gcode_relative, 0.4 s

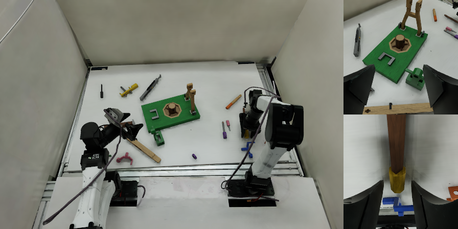R 263 -344 16, -2 0 -100, -11 -99 0, 43. L 240 204 235, 74 -66 -7, -66 -75 2, 78. Camera -191 23 964, 53 2 -85, -1 -100 -3

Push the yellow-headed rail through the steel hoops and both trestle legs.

T1 G91 G1 X-0.8 Y1.0 Z-1.0 A-0.1 B0.1 C0.3 S0.0
T2 G91 G1 X0.0 Y0.0 Z0.0 A0.0 B0.0 C0.0 S77.9
